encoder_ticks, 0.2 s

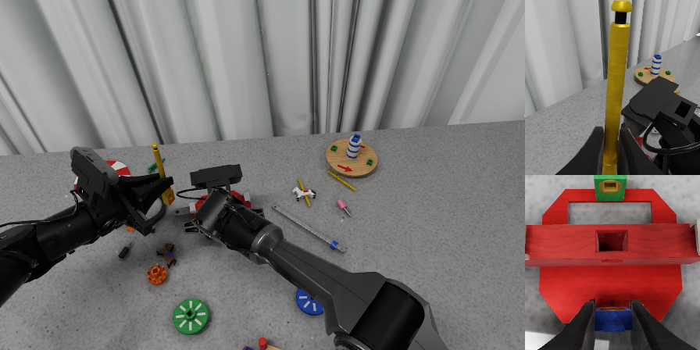R joints 43 123 -110 -19 60 40, 428 3 29, 47 5 -88, 12 -99 1, 22. L joints -9 91 -62 76 -41 -64, 422 100 178, 65 -73 -19, -75 -66 -1, 8. Camera 2 -30 654, 66 -7 -75, -10 -99 0
2541,3443,796,1828,2729,2508,22,1950,3080,1344,2908,1577,1315,8

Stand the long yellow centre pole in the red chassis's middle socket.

2514,3361,908,1888,2644,2348,0,1950,3080,1344,2908,1577,1315,0
